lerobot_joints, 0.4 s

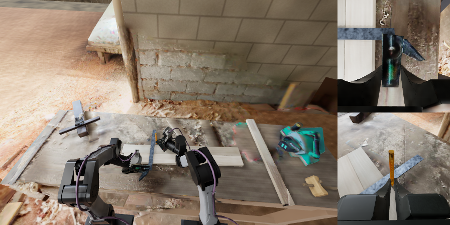R joints 22 123 53 60 -37 2, 433 52 70, 52 85 -13, 83 -53 -14, 7. L joints 7 96 49 -45 51 95, 263 149 41, 5 -77 -63, -100 -6 -2, 37. Camera -48 -34 894, 67 3 -75, 7 -100 3
{"right_j1.pos": 21.5, "right_j2.pos": 123.2, "right_j3.pos": 53.3, "right_j4.pos": 60.4, "right_j5.pos": -36.6, "right_j6.pos": 2.3, "right_grip.pos": 8, "left_j1.pos": 6.6, "left_j2.pos": 96.4, "left_j3.pos": 48.9, "left_j4.pos": -45.3, "left_j5.pos": 50.8, "left_j6.pos": 95.0, "left_grip.pos": 42}

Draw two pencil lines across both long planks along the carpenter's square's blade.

{"right_j1.pos": 21.1, "right_j2.pos": 123.0, "right_j3.pos": 53.4, "right_j4.pos": 56.9, "right_j5.pos": -36.5, "right_j6.pos": 2.2, "right_grip.pos": 0, "left_j1.pos": 6.5, "left_j2.pos": 96.4, "left_j3.pos": 48.9, "left_j4.pos": -45.3, "left_j5.pos": 50.7, "left_j6.pos": 95.0, "left_grip.pos": 0}
